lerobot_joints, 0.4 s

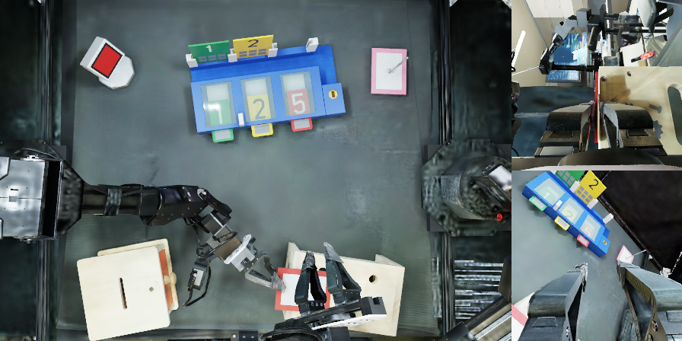R joints 41 18 -5 -56 112 74, -101 -108 254, 89 15 -42, 41 -66 63, 30. L joints -4 31 24 -131 64 -115, -179 -60 131, -74 -68 -1, 1 0 -100, 2. Camera -1 1 853, 5 -2 -100, 0 -100 2
{"right_j1.pos": 41.2, "right_j2.pos": 18.1, "right_j3.pos": -5.3, "right_j4.pos": -55.8, "right_j5.pos": 112.0, "right_j6.pos": 73.7, "right_grip.pos": 47, "left_j1.pos": -3.7, "left_j2.pos": 30.8, "left_j3.pos": 24.0, "left_j4.pos": -130.8, "left_j5.pos": 64.1, "left_j6.pos": -115.1, "left_grip.pos": 4}

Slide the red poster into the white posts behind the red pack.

{"right_j1.pos": 41.2, "right_j2.pos": 18.1, "right_j3.pos": -5.3, "right_j4.pos": -55.8, "right_j5.pos": 112.0, "right_j6.pos": 73.7, "right_grip.pos": 47, "left_j1.pos": -1.8, "left_j2.pos": 25.9, "left_j3.pos": 26.2, "left_j4.pos": -127.4, "left_j5.pos": 63.4, "left_j6.pos": -117.2, "left_grip.pos": 0}
